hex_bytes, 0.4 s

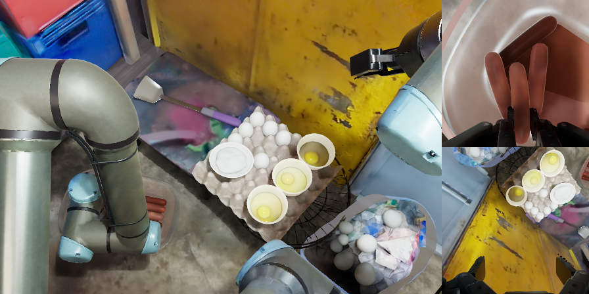R 263 505 400, -1 88 48, -100 2 -7, 87. L -353 1192 348, -15 99 -1, 90 14 42, 21. Camera 1232, 1 89 46, 100 -1 0

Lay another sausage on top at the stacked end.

80080080080080080001280B7E266B8008107D9C39
